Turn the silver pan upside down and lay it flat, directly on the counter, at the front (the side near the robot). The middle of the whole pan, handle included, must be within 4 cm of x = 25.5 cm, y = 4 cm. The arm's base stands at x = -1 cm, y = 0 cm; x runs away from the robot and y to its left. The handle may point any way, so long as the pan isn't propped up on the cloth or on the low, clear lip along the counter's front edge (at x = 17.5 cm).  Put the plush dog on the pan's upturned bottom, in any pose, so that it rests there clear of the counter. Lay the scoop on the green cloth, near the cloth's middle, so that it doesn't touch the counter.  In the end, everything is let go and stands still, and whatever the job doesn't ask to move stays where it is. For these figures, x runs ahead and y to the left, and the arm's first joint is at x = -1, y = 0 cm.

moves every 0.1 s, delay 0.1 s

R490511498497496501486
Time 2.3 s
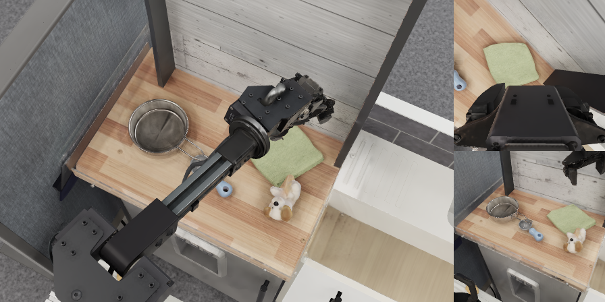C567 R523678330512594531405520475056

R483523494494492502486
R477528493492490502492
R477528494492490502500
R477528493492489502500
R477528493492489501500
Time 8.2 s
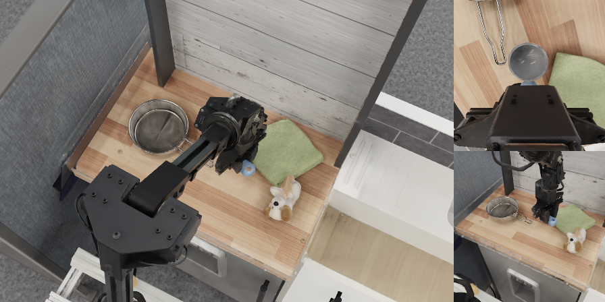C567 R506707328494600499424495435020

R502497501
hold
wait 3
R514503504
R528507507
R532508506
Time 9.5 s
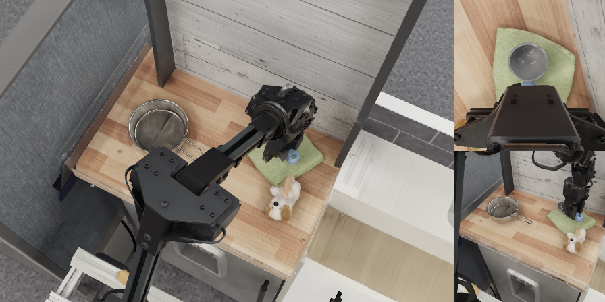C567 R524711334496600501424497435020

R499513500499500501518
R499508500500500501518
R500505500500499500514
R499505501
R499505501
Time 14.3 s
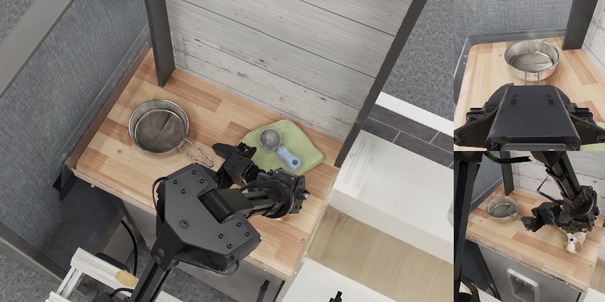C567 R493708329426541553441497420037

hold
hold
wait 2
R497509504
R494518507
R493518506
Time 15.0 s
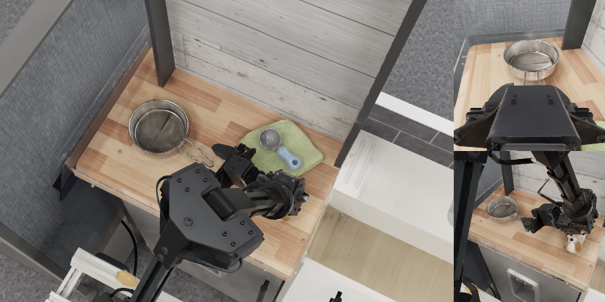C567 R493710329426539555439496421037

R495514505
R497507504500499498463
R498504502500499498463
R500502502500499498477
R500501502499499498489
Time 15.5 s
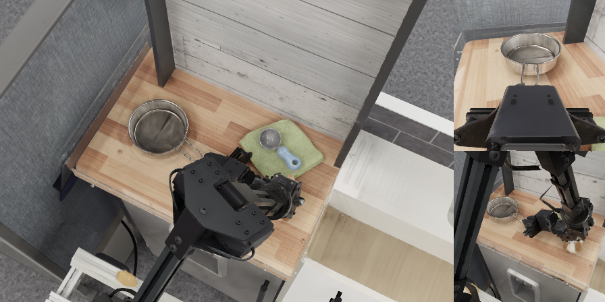C567 R492714330426538555439495421013

R500501502499499499489
R500502502499500499489
R500484498
R501467495500501500490
R504456488505508502490
R506452480508513504490
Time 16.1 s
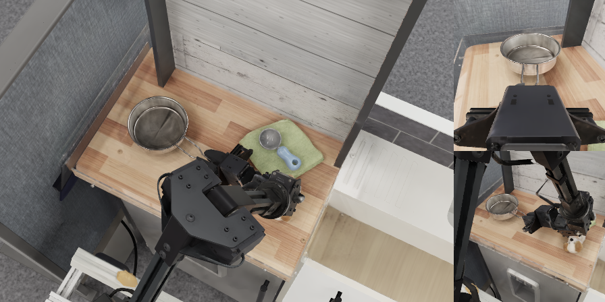C567 R491708329427540556438495422013

R506453473508516507490
R510453473508518506490
R506470483506511503490
R503486494503504501490
R500495498
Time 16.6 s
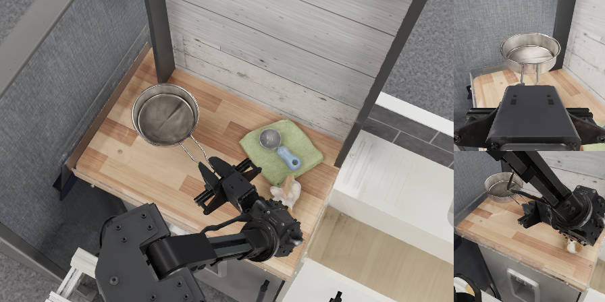C567 R493692320437529572424497435013

R500496499
R500496499
R500495499
R500497499
R500497499
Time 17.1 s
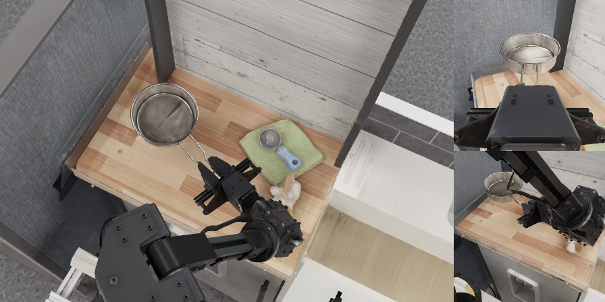C567 R493692320437528572424496435013

hold
hold
hold
hold
R500500500489506515490
R500501500478512530490
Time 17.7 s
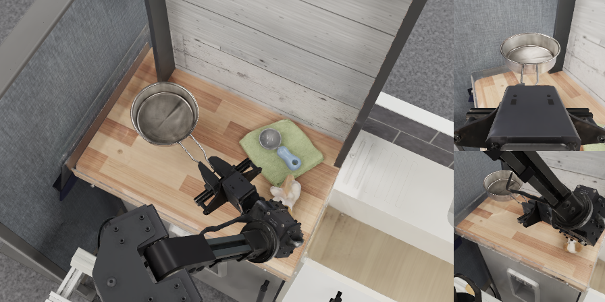C567 R493691320437528573423490437013

R500500500473515537490
R500500500471516540490
R501501500470516540490
R501500501470516540490
R502501501469516540490
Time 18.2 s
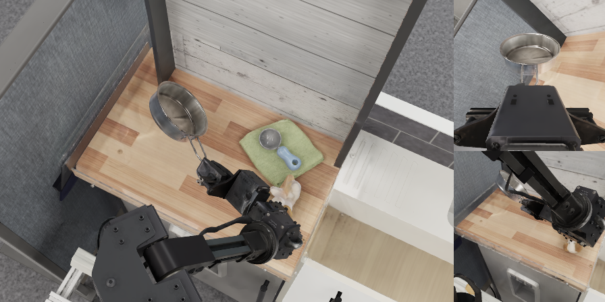C567 R492688320439526575446417485013

R502501501469516540490
R502501501469516540490
R501501501470516540490
R502502501470516539490
R502502501469516539490
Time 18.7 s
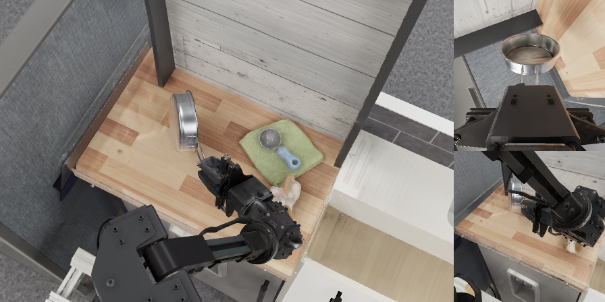C567 R493686321441526576522414547013

R501502501469516539490
R501502500469516539490
R501502500470515537490
R501502500472513534490
R501514500485507518490
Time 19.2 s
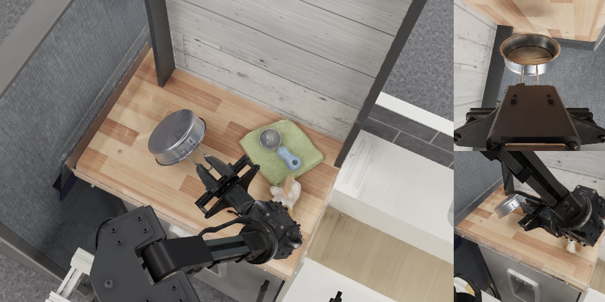C567 R495686323442529576577490562013

R501524501496502502490
R506529494494501496490
R509530487490500495490
R512532484489500492490
R513539484486501490490
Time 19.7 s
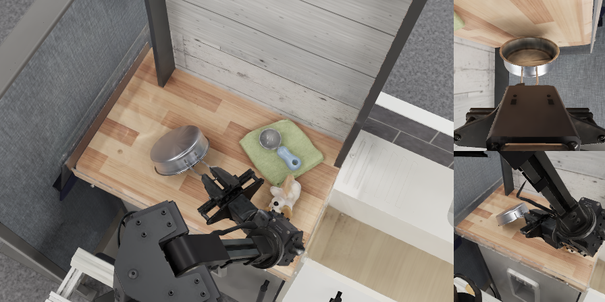C567 R497694321445537575580501559013

R509529490490501494490
R506529492491500494490
R507535491489499492490
R506533492489499493490
R503526494491499495490
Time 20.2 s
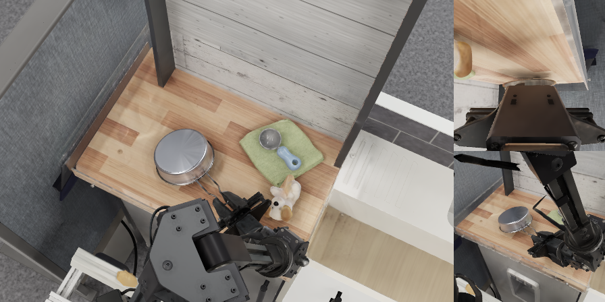C567 R501708317451554569582501558013

R501517496494498496517
R501510497497498497517
R500506499498499498513
R500505499
R501505499
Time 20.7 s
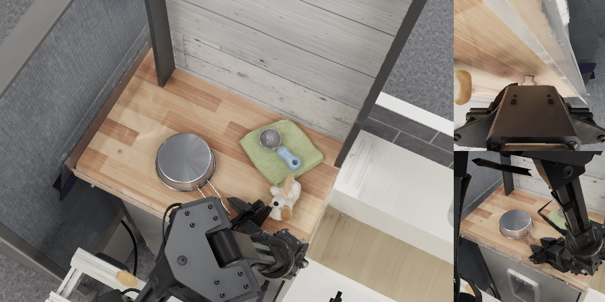C567 R501712316453559566582501558027

R501505499
R500504499
R499479499
R500454500
R502462502
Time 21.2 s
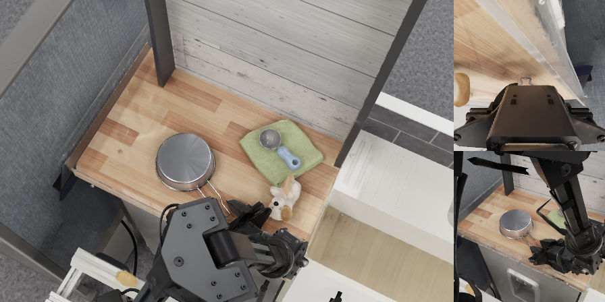C567 R501710315453561563582504558027

R502483502503499497500
R500497500
R499498500
R499498500
R498498500
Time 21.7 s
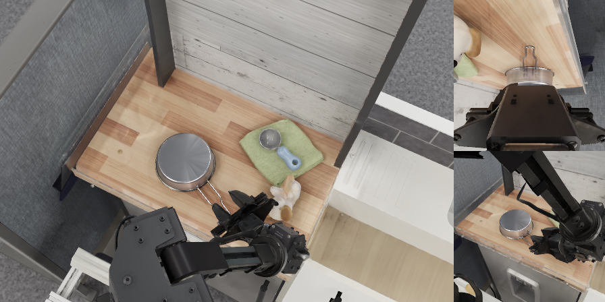C567 R502703315454562564582500558027

hold
hold
hold
R504495500494506500529
R507492499488511499529
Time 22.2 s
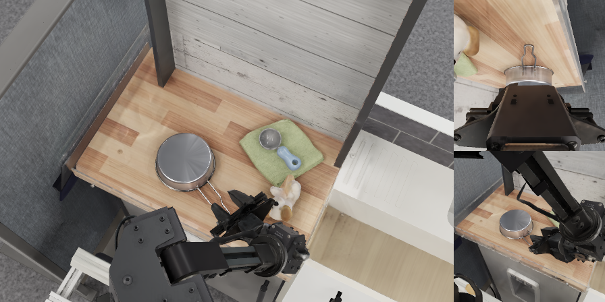C567 R502703315454561564582503557033

R510489500487513496518
R511488500487513495500
R510489500487512495500
R512491501488512495500
R515493501488513495500
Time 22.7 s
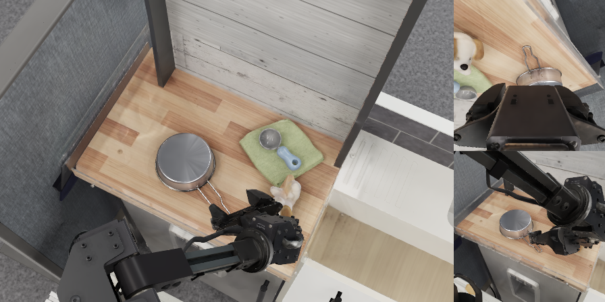C567 R505699313467577555593515535055

R516495501488513495500
R517497501488512495500
R517497501488512495500
R517498501487512495500
R516498502488512495500
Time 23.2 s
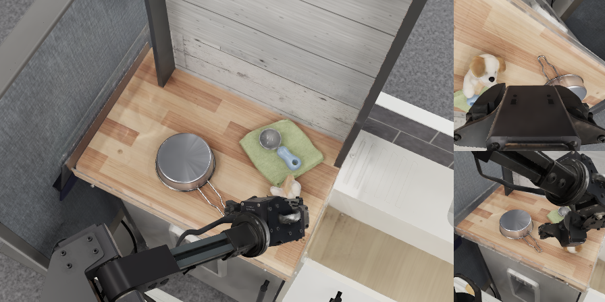C567 R512699312481590539598516509055

R515499503488512496500
R514502502488513496500
R511506502488512496500
R508511502488512497500
R506511503489511497500
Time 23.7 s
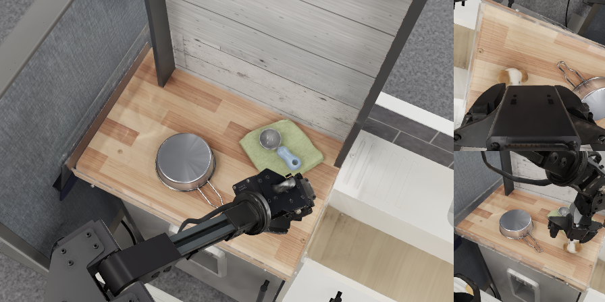C567 R518700311494598519598509483055

R505510504491509498500
R504509504492507498500
R504509503493506498500
R503508503494506498500
R503508503494507498500
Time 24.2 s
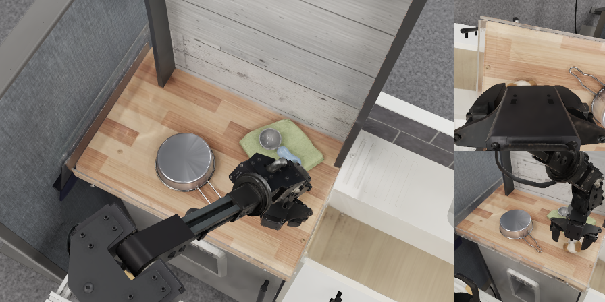C567 R520704310499600502594502467055

R503507503494505499500
R502504503497502499500
R502502503
R501501502
R501500503
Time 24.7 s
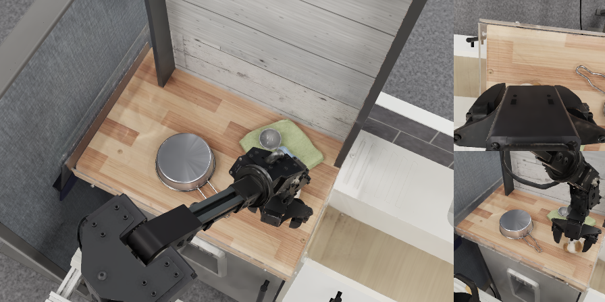C567 R521706311501600496592498461055

R501501502
R501501502
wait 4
R501502500
R501505500
R501515500
R501524500
R499524499
R498520498
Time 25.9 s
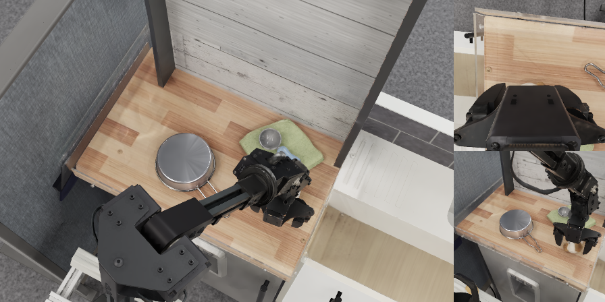C567 R523712312502600497592497461055

R499510498500500501494
R498504498500500501494
R498502498500500501488
R498502497500501501488
R498501498500501500488
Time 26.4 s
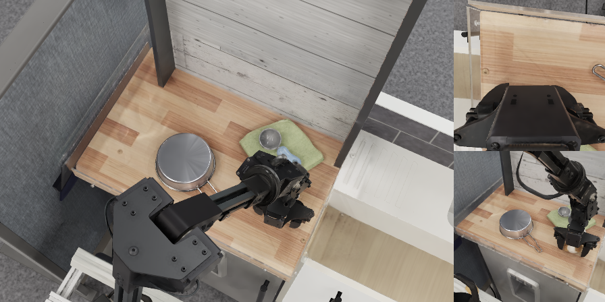C567 R523715313503600497592497461045

R498501498500500500488
R499501498500500500488
R499501499500500500488
R499500500500500500494
R500500500500500500494
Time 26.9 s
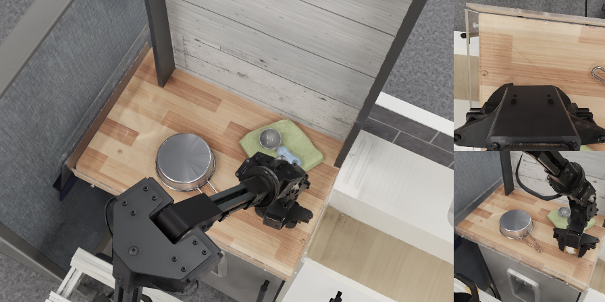C567 R523715312502600497592497461038

R500477500500500500494
R500453499500500500504
R502462501
R503482503502500498500
R502494502
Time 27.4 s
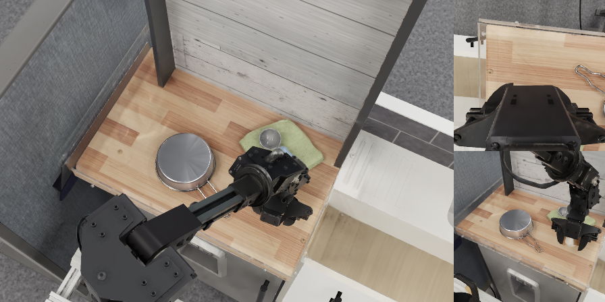C567 R521706311501600496592498461038

R502496502
R502497502
R502497501
R501498501
R501499501
